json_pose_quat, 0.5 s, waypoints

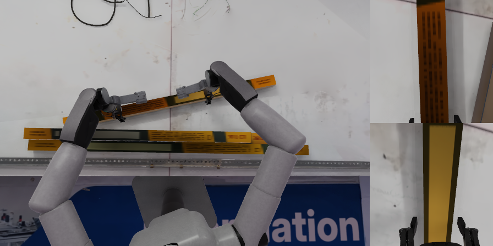R 497 -336 52, 1 0 -100, 99 -13 1, 69. L 548 51 53, -1 -12 -99, -99 13 -1, 70. Camera 305 -100 1085, 9 -10 -99, -34 -94 6
{"right": {"position": [0.497, -0.336, 0.052], "rotation": [0.002, 0.751, 0.661, 0.001], "gripper": 0.069}, "left": {"position": [0.548, 0.051, 0.053], "rotation": [0.043, 0.656, -0.752, 0.041], "gripper": 0.070}}

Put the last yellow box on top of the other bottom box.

{"right": {"position": [0.496, -0.335, 0.038], "rotation": [0.001, 0.750, 0.661, 0.000], "gripper": 0.055}, "left": {"position": [0.546, 0.052, 0.038], "rotation": [0.043, 0.657, -0.752, 0.040], "gripper": 0.056}}
